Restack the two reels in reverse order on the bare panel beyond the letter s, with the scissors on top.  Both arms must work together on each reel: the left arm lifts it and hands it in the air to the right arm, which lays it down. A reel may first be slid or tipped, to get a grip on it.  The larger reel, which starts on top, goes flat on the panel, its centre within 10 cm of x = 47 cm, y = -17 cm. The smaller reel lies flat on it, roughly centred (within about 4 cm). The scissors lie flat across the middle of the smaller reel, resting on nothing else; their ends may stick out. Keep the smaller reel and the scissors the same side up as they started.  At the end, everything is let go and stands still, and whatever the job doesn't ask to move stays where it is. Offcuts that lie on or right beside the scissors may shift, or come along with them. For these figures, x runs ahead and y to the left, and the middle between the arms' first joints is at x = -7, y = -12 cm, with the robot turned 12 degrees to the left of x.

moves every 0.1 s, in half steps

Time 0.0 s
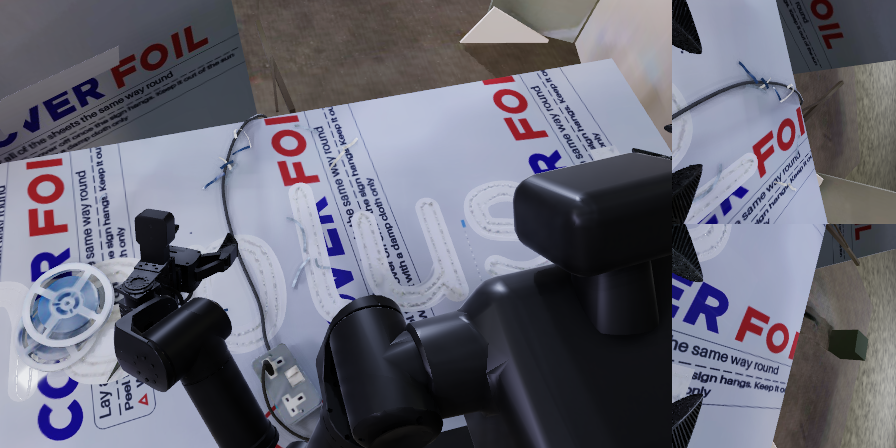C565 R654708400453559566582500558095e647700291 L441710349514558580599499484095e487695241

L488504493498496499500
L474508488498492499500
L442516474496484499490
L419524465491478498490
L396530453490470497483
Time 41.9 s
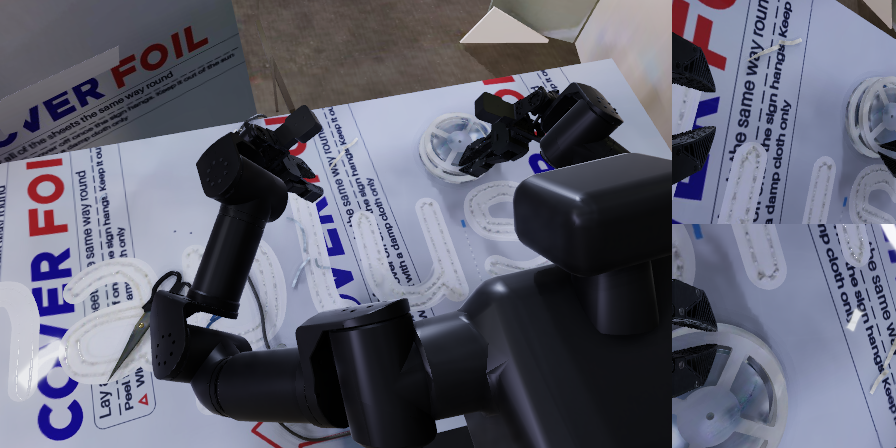C565 R573744402454589504507499600013e652685335 L488727379546585527549501413035e457677279

R499526494 L380516417501480498505
R496516495 L380516417501480498507
R496508495 L377516417502480501505
R495504496 L377516414502480501506
R497502498 L377516414500482500505
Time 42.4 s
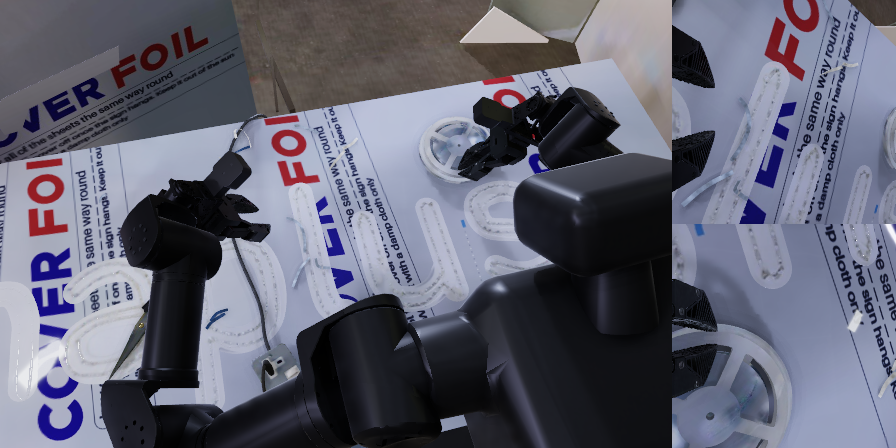C565 R573746401454589504507499600013e652686334 L464729361545582535560501420042e453672255

R497502498 L378518413500482500507
R497502498 L380516414501480498505
R497502498 L381516412500480497506
R497502498 L380516414501480498500
R497502498 L380514417501480498507
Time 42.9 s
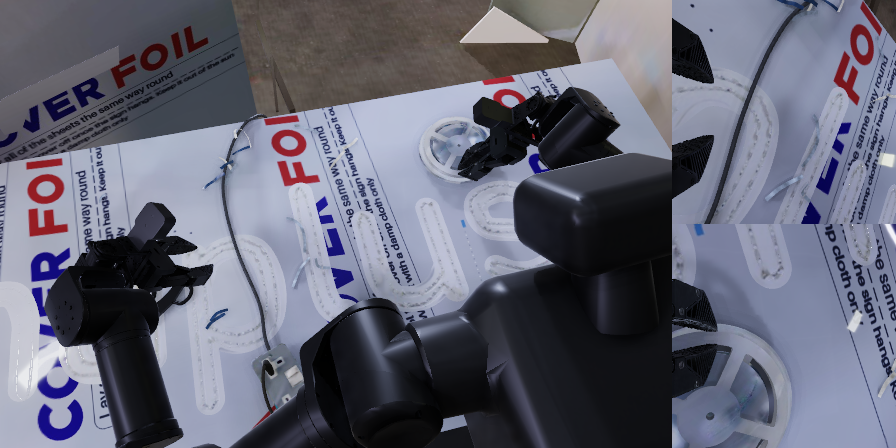C565 R573746401454589504507500600013e652686334 L436731340542581542570501429051e456671241

R497502498 L381514415501480498505
R498502496 L387512421501480498507
L391516425501480498505
L417528444501486498500
L439538462500490500500
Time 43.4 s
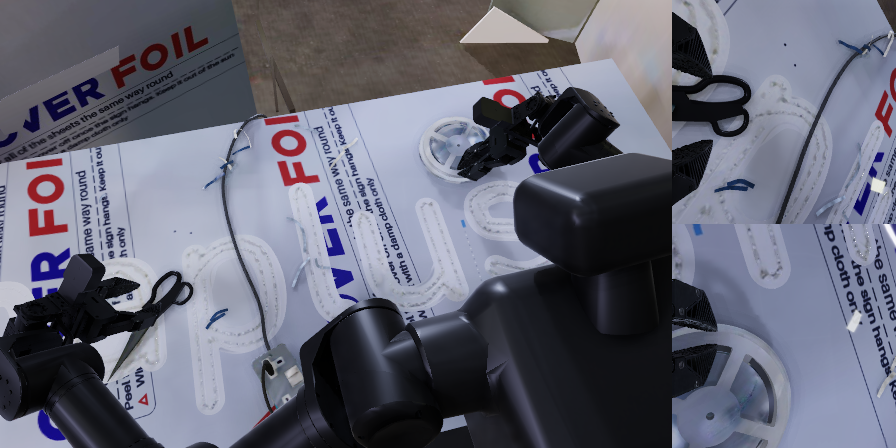C565 R572746401454589504507500600013e652686334 L411735321538579549579500439059e456670241

L469544482
L486542495
L494524501
L497510500
L494504501
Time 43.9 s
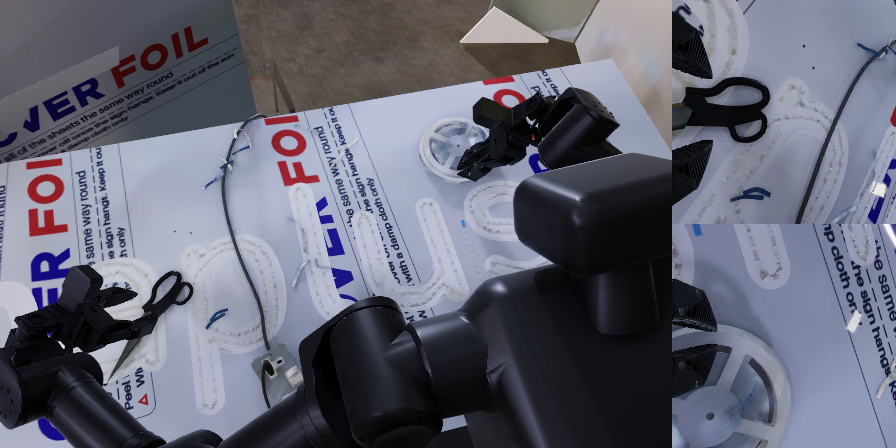C565 R572746401454589504507500600013e652686334 L407742319537579549580499441059e455671245

L496504499
L496504499
L496502499
L496502499
L496502499
L494504498
L494504498
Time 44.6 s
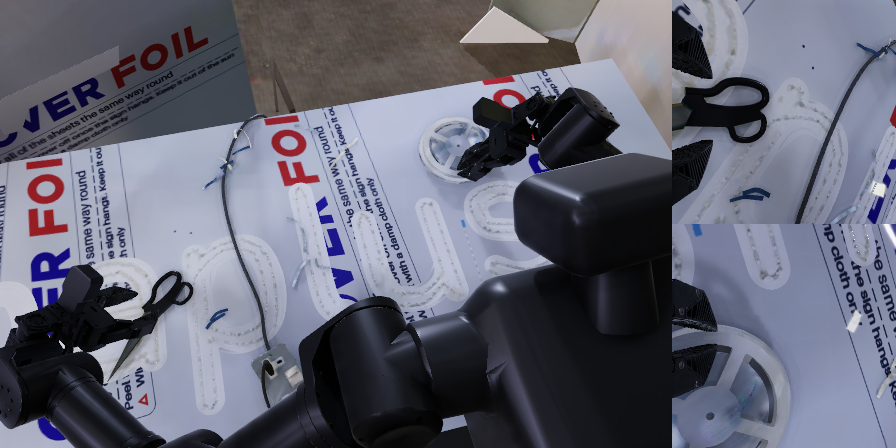C565 R572746401454589504507500600013e652686334 L407743319537579549580499441059e455671245

L494504498
L496502499
L496502499
R500500500499500502514 L494516498
R500500500499500502507 L494532498499496502500
R502486501500500500505 L496542499
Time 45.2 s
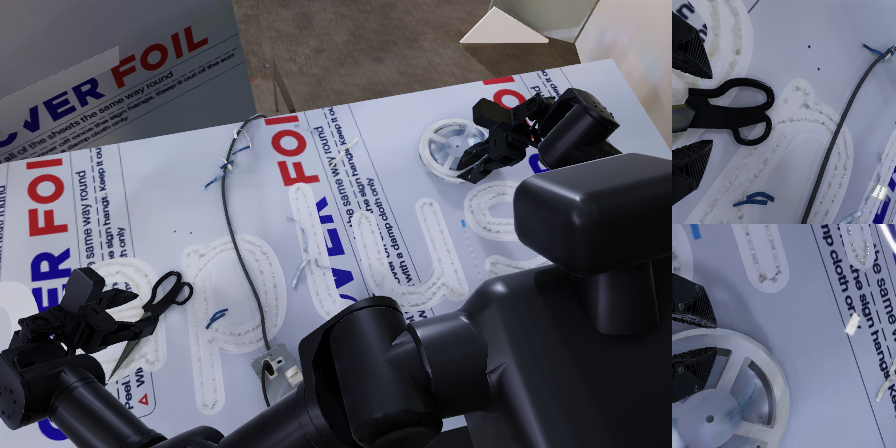C565 R572746400453588502507501600019e652686334 L407746319536579550581499441059e455672247

R502470507 L497542500
R522440511504502501500 L496534499
R541420518505506504500 L496524499
R587430524507512508500 L497514500
R618448525507516510500 L497508500
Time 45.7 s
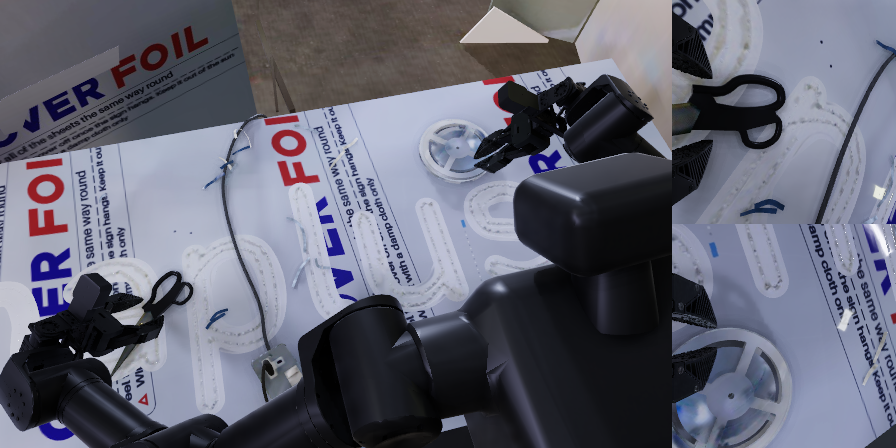C565 R582733401450586505511501599019e660683331 L407752319536579550581499442059e455673250

R641464522506520509500 L496506499
R640464519504520508500 L496504499
R640464519504520508500 L496504499500498503460
R639464518504520508500e544490433 L496504499500498503460
R627468514504518508500e530494443 L497504498499498502460
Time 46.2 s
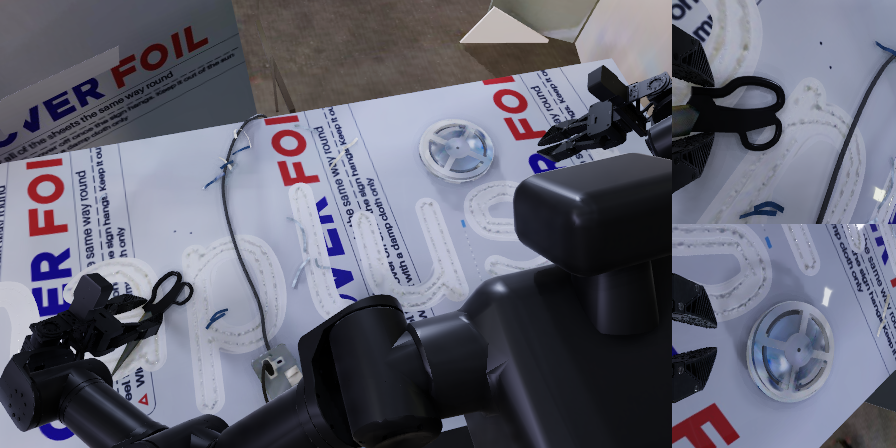C565 R611726404444582514525500597019e675679317 L407752319536579550581500442044e455673250

R612472513504518508500 L497504498499500502460
R579478511504512505500 L497504498499500502460
R554484510503508502500 L497504498499500502460
R527488507 L497504498
R512490507 L497504498
